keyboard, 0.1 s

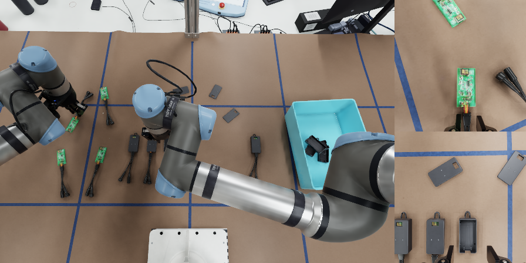R -103 725 231, 0 100 0, 100 0 -1, 53. L -484 776 365, -17 98 -5, -93 -14 34, 27. Camera 796, 1 94 34, 100 -1 0

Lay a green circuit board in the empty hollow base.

R> x1
